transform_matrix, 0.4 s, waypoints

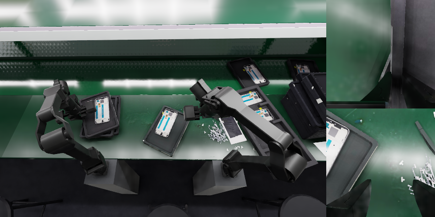R 203 -174 172, 31 4 -95, 10 -100 -1, 42. L 240 431 68, 6 2 -100, 40 -92 0, 8. Camera -154 -19 838, 51 3 -86, 1 -100 -3
right matrix: 0.945 0.097 0.312 0.203 0.090 -0.995 0.035 -0.174 0.314 -0.005 -0.949 0.172; gripper: 0.042
left matrix: 0.914 0.400 0.059 0.240 0.400 -0.916 0.021 0.431 0.062 0.005 -0.998 0.068; gripper: 0.008

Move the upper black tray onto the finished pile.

right matrix: 0.945 0.097 0.313 0.203 0.091 -0.995 0.036 -0.174 0.315 -0.005 -0.949 0.172
left matrix: 0.914 0.400 0.060 0.240 0.400 -0.916 0.020 0.431 0.063 0.006 -0.998 0.067; gripper: 0.022
